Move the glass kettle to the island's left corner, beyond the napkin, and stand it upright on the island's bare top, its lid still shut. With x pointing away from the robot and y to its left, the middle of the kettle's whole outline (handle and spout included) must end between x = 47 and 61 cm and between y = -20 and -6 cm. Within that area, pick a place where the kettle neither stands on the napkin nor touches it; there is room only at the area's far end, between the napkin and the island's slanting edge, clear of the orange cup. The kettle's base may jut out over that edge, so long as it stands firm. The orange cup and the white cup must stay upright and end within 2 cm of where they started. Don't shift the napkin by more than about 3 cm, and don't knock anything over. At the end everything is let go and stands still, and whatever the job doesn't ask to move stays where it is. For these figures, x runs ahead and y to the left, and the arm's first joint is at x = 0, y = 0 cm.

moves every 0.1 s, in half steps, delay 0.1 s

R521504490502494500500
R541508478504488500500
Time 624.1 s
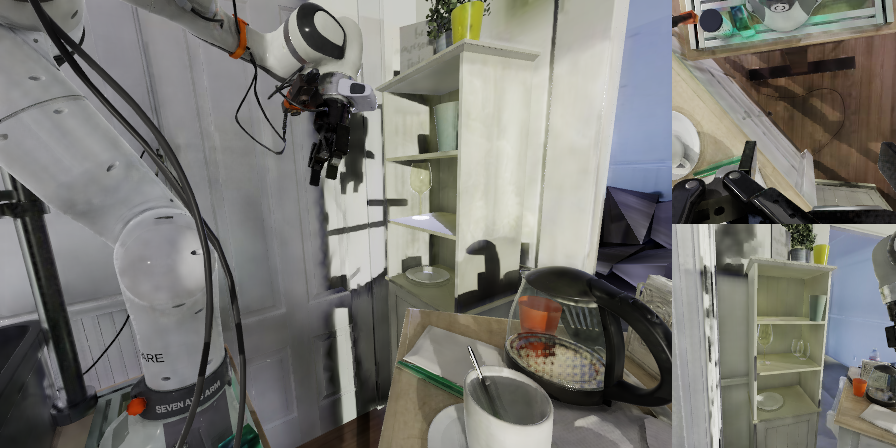C510 R492505393480594474456515589085e417442334

R585518457508472501500
R619526439510460501500
R645536424514444502500
R658540417516434504500
R663542413518424504500
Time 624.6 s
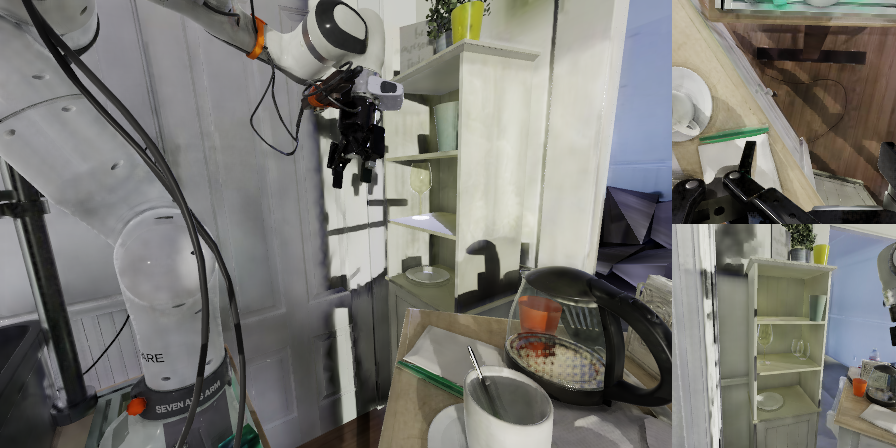C510 R506507386485596475442512581085e420441334

R665542414518420504500
R664540416520416502500
R664536420520414502500
R666532420520414502500
R670530420518414502500
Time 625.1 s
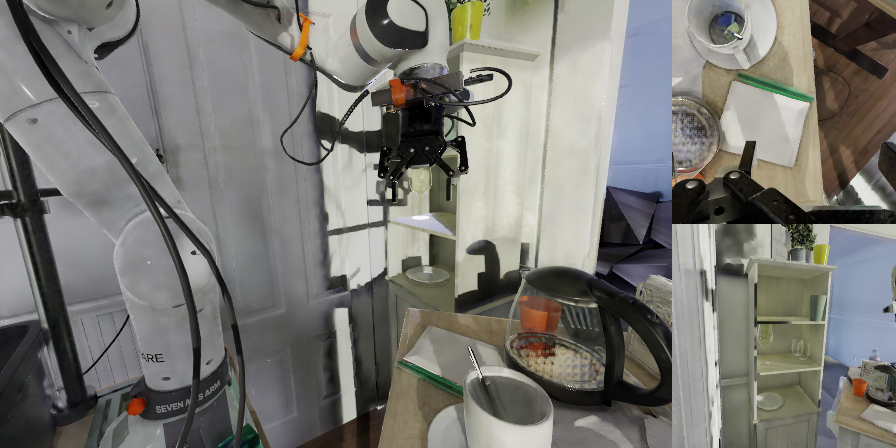C510 R540516368495599484408501540085e432439335

R674534421516416500500
R675538425516420502500
R675544429516428502500
R677548429514436502500
R679556427510448501500
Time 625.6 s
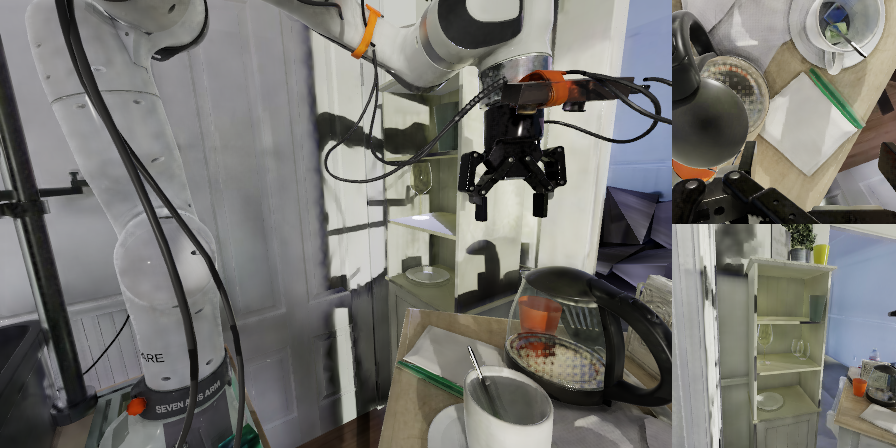C510 R566522353500600494400500496085e447439340

R682564424508456501500
R669576430504468502500
R654584437500478502500
R620582455498488502500
R592574470498492500500
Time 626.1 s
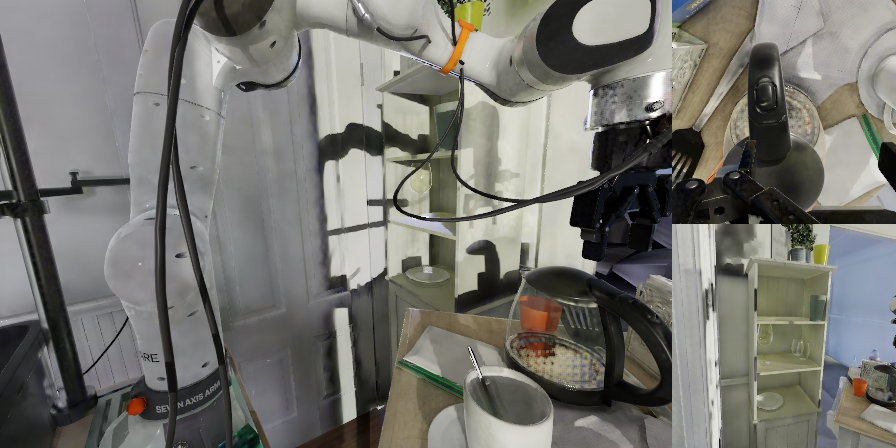C510 R595536338500600500404500471085e476448352

R562558487
R539542494
R524522501
R516508502
R512500503504496498500
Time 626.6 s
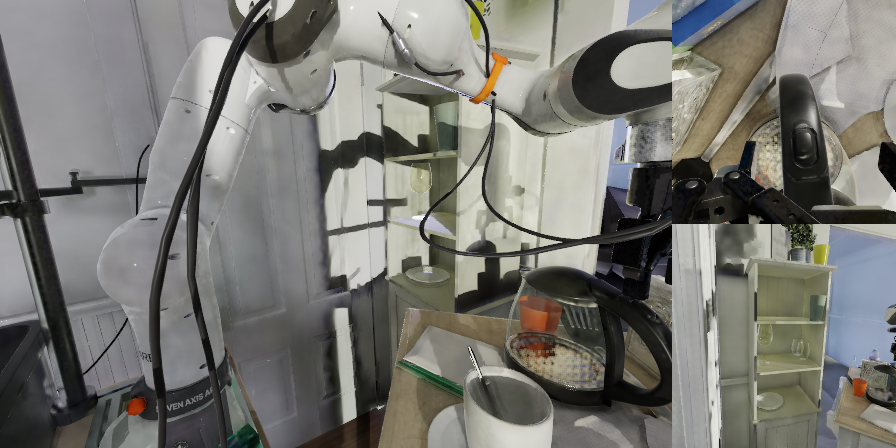C510 R604546335499600498405498470085e487456355

R510500503504496498500
R508502505
R506502505
R506502503
R504502500
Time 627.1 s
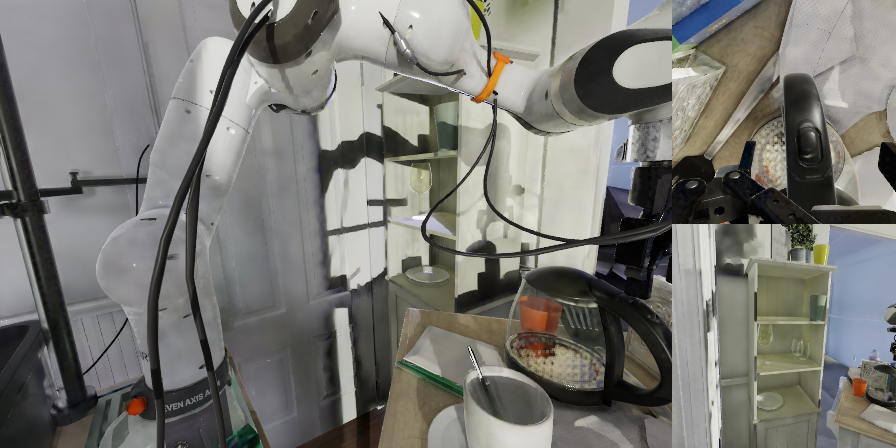C510 R605546335500600499405499468085e488456355

hold
hold
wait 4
R495514509
R492528519
R487546531500496500500
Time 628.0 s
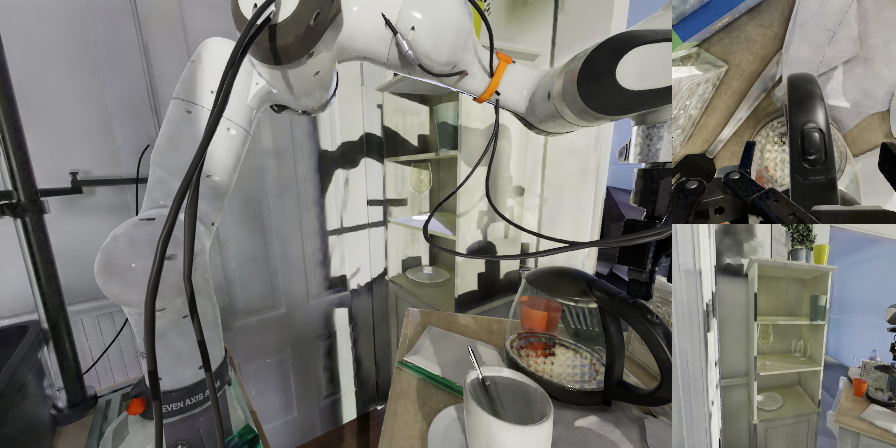C510 R605546335500600500405500468085e488457355

R482560538500494500500
R477566542
R475564542
R476556532
R479546524
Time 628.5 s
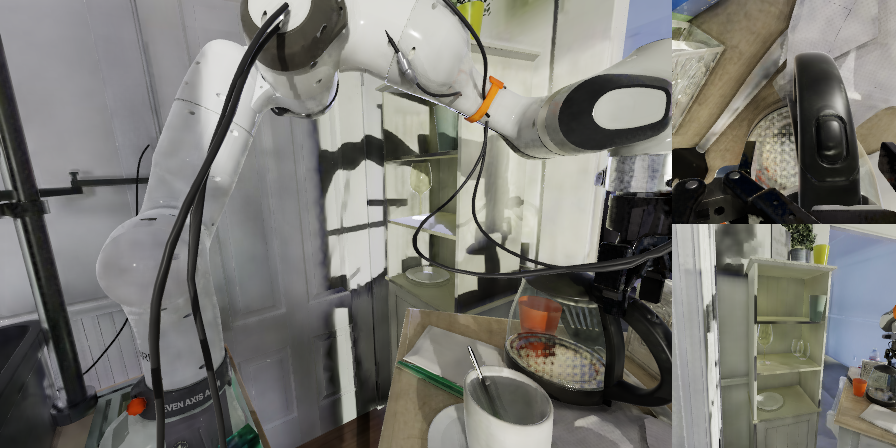C510 R604556342499600500407499464085e489458356

R482536516
R485528510
R487520507500502498460
R487514505500502498460
R489510505500502498460
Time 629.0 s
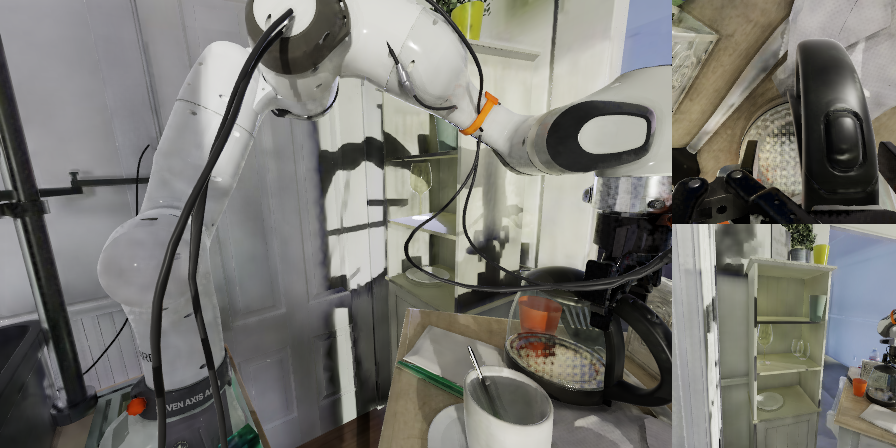C510 R603562344499600500407499463079e490458357

R489506505500502498460
R490506503500502498460
R489504505500502498460
R489504507500502498460
R489504509500502498461
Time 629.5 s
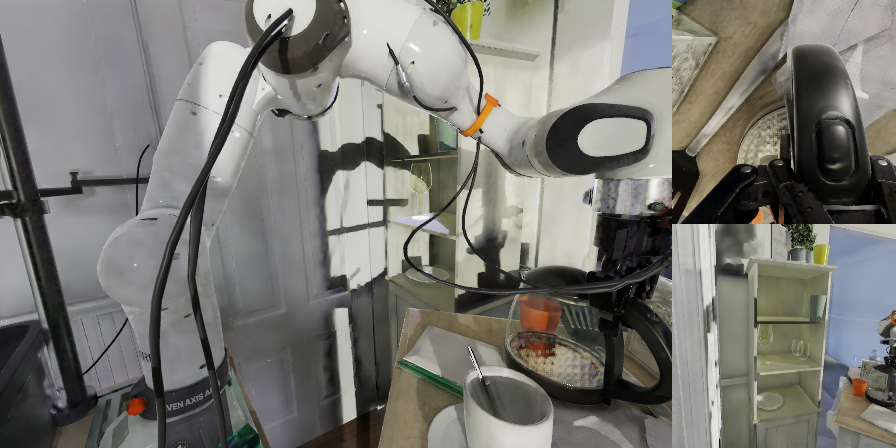C510 R603563344499600500407499464038e489458357

R489496507500502498463
R489488507500502498463
R491470507500502500463
R491452507
R491440507
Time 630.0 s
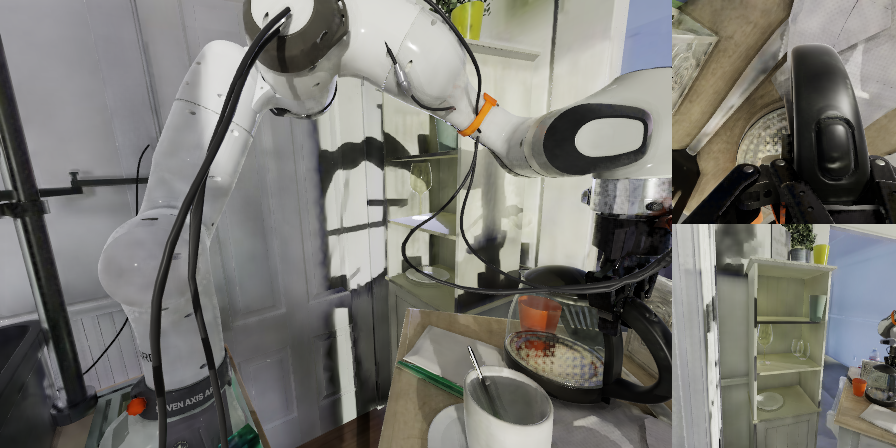C510 R603562344500600500407500464037e489458357

R492426503
R490428499
R491434495
R491442493
R493450491
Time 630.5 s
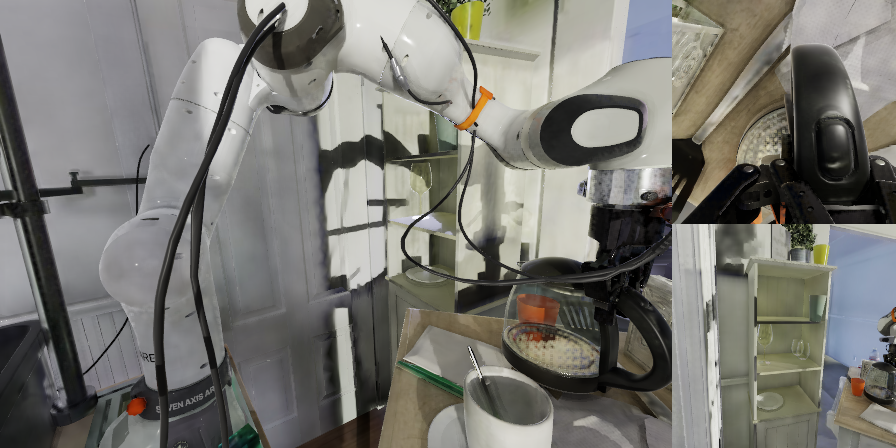C510 R602559346501600501407501463037e487456357

R493454491
R493456491
R495458493
R496468496
R498484498
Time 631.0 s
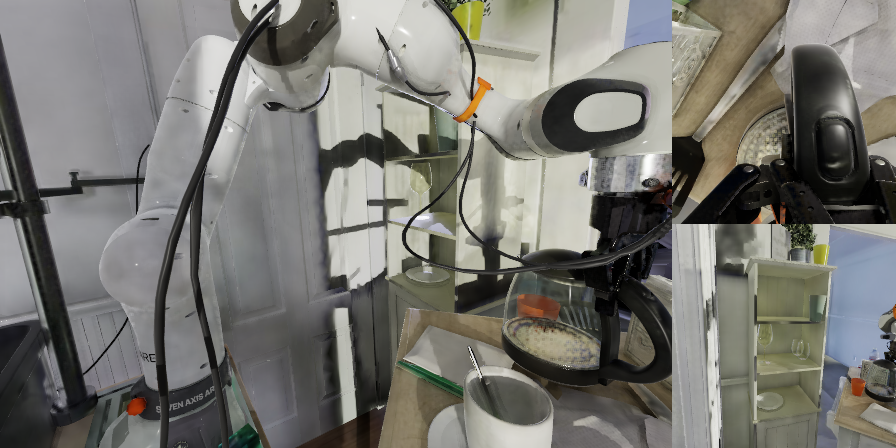C510 R602554345500600500407500464037e486455356

hold
R502508500
R502510500
R504510500
R504510500
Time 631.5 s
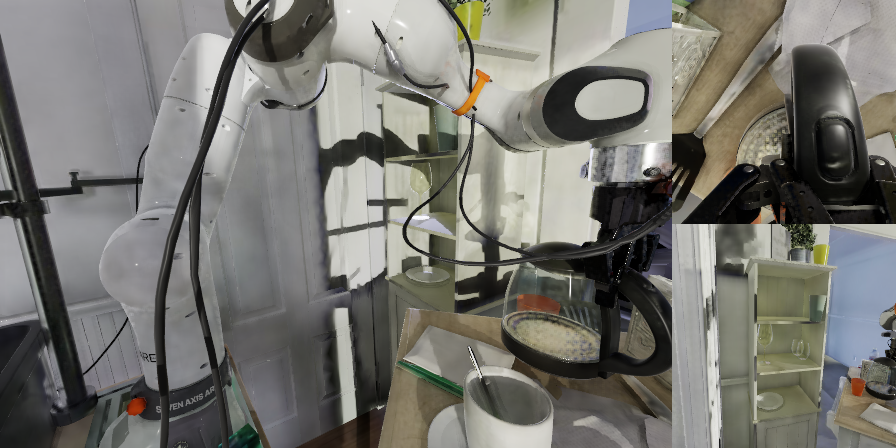C510 R601552345500600500406500465037e485454356

R504508500
R504504500
R506500499
R506498499
R506498499
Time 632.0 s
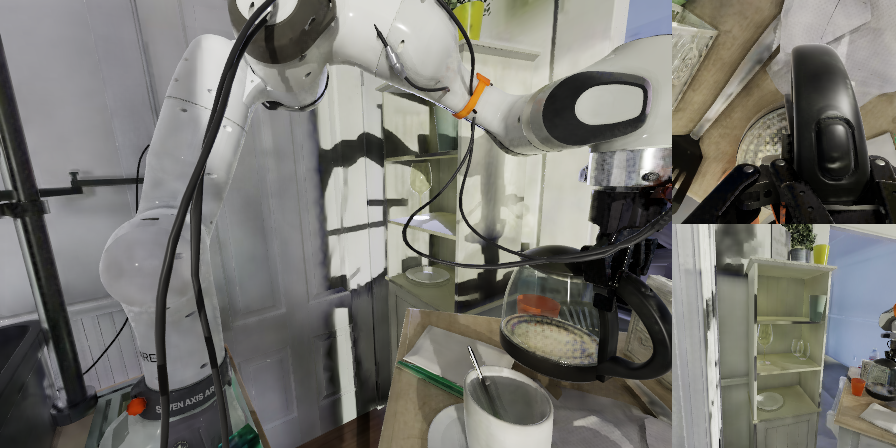C510 R601553345499600500407499464037e486455356

R506498499
R504498498
R504500498
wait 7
R492500517502504500490
R486498535502508500490
R465498561502526500490
R447496581502544500490
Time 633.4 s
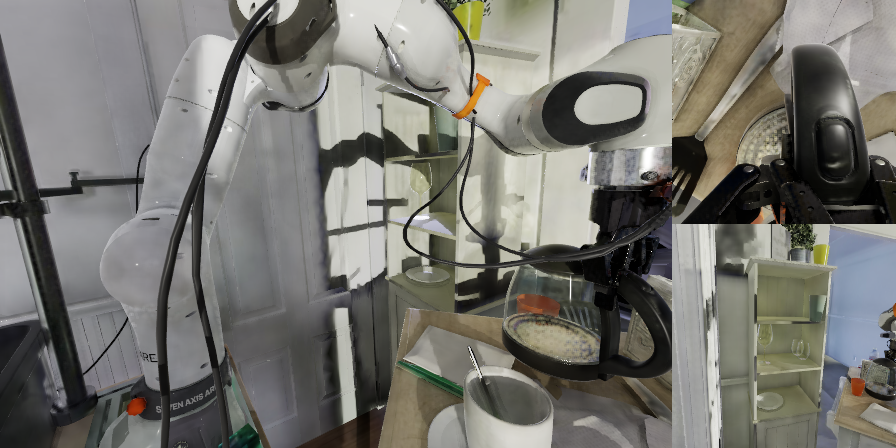C510 R601553346500600499405499468037e485455357

R425494592500564500490
R409492591500576500490
R400488586502582500490
R396488581502586500490
R398488581502588500490
